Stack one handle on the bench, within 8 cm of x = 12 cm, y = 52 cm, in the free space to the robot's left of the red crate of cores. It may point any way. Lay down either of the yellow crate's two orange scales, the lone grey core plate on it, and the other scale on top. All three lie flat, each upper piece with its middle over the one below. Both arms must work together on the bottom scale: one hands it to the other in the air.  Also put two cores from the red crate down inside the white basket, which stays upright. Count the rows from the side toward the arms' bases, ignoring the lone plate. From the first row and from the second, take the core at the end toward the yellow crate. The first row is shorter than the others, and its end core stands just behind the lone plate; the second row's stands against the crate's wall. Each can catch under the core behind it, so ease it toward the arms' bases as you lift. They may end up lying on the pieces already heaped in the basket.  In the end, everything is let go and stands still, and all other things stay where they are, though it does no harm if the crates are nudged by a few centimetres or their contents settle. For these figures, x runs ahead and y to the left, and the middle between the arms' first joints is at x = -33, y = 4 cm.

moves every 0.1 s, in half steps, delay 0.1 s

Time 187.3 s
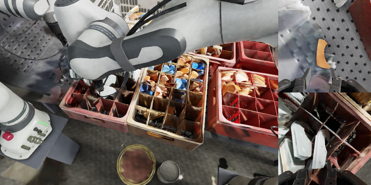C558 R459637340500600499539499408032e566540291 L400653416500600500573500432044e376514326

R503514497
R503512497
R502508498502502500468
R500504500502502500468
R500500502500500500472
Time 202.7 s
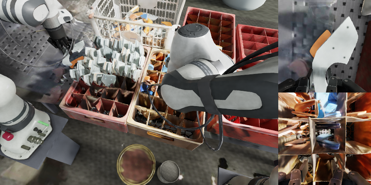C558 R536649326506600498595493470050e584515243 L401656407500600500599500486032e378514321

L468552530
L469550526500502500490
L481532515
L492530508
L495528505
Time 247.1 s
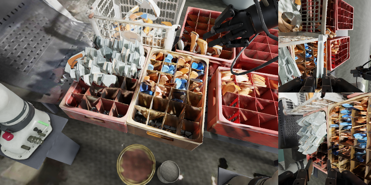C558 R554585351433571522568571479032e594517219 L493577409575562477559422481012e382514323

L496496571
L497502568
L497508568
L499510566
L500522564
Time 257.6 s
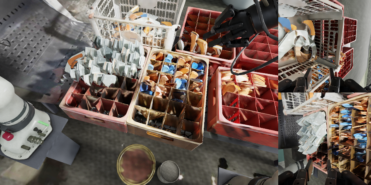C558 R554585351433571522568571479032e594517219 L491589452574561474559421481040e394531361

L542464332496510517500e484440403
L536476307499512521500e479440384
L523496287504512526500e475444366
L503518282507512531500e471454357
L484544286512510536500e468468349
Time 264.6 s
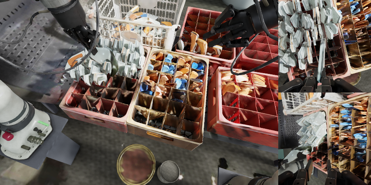C558 R554585351433571522568571479032e594517219 L461596348519598505586486450010e362532263

L509444522480492468490
L517462545484492473490
L524476560486494476490
L529486565489496480490
L527486564489496480490
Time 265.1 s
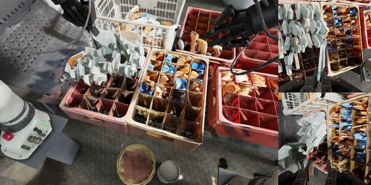C558 R554585351433571522568571479032e594517219 L465584359545589492581456463010e361528270

L525484564489496480490
L525486566489496480490
L525488566489496480490
L527484564489494480490
L525484564490494482490
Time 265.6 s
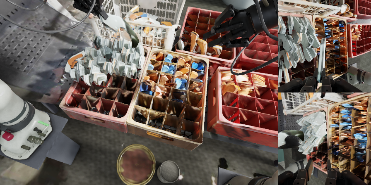C558 R554585351433571522568571479032e594517219 L471581376560579487574439472010e367519285

L525486566490496482490
L528486567490496482490
L525488566490496482490
L523488566493496487490
L523488566495498489490
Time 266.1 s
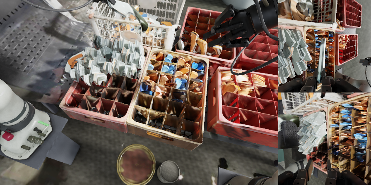C558 R554585351433571522568571479032e594517219 L477578391571569483566427481010e372515299

L523490566495498489490
L523494566494498491490
L524496568497500495490
L526492568
L523496566
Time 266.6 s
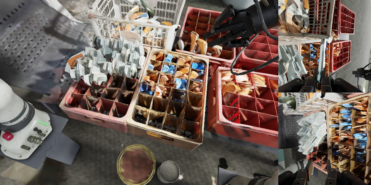C558 R554585351433571522568571479032e594517219 L482577408576563482561422485010e378513315

L520498567
L520498567
L521506567
L521514565
L521516563
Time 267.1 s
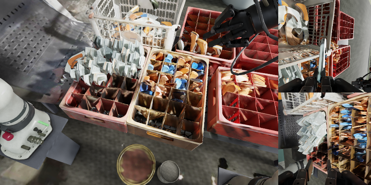C558 R554585351433571522568571479032e594517219 L488578426576562482560422485010e385516332

L518526560
L518536553
L517544549
L517546549
L517548545
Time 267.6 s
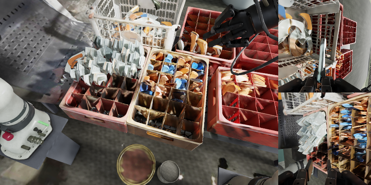C558 R554585351433571522568571479032e594517219 L492588442576562482560422485010e391523348

L516552543
L516552543
L516550543
L516552543
L518550541
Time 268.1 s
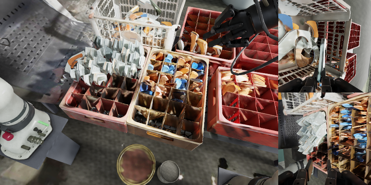C558 R554585351433571522568571479032e594517219 L495600452576562482561422485010e396530359

L512528526
L509522522
L507522521
L510532524
L508524519
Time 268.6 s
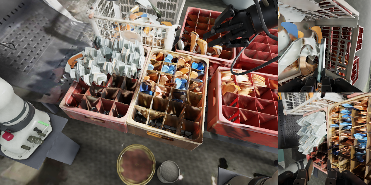C558 R554585351433571522568571479032e594517219 L498609459576562482561422485010e399537366

L507510515
L505508511
L507516511
L506514509
L506508509
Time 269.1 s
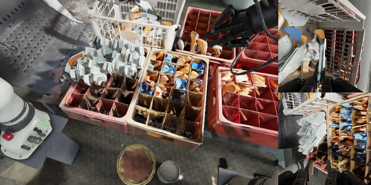C558 R554585351433571522568571479032e594517219 L499615463576562482560422485010e400542371

L504508509
L504512509
L504508507
L505500503
L504498499
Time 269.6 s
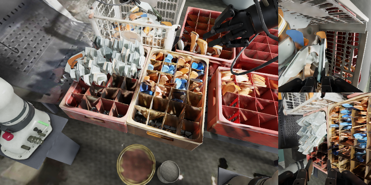C558 R554585351433571522568571479032e594517219 L500618465576562482560422485010e401544373

L502498500
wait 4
L502506500
L502512500
L502512500
L500512500
L500512500
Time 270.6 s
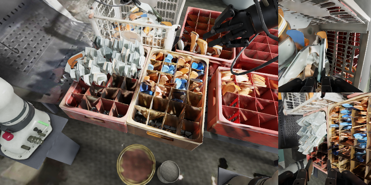C558 R554585351433571522568571479032e594517219 L500619465576562482560422485010e401545373

L500512500
L502512500
L502510500
L502510500
L500512502
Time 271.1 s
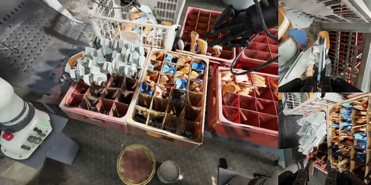C558 R554585351433571522568571479032e594517219 L500622465576563482561422485010e401546374

L500512502
L500512500
L500512500
L500514500
L500512500
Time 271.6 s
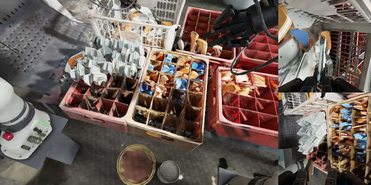C558 R554585351433571522568571479032e594517219 L500625465576562482561422485010e401546374

L500514500
L500500500
hold
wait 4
L500502500500500500530
L500502500500500500530
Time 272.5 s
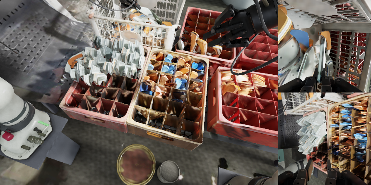C558 R554585351433571522568571479032e594517219 L500625465576562482560422485010e401547374

L500502500500500500529
L500500500500500500519
L500500500500500500510
hold
hold
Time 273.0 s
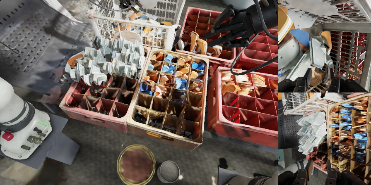C558 R554585351433571522568571479032e594517219 L500626465576562482560422485040e401547374

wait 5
L500508500
L500516500
L498522500
L497520503
L487500505
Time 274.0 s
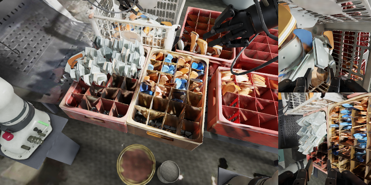C558 R554585351433571522568571479032e594517219 L499629465576563482561422485040e401547375

L477484507
L471474507
L470476503
L476472501
L480464503
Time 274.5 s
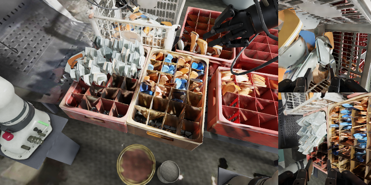C558 R554585351433571522568571479032e594517219 L494624467576562482560422485040e399545374

L484436502
L486414501
L486396501
L484394502
L486416503
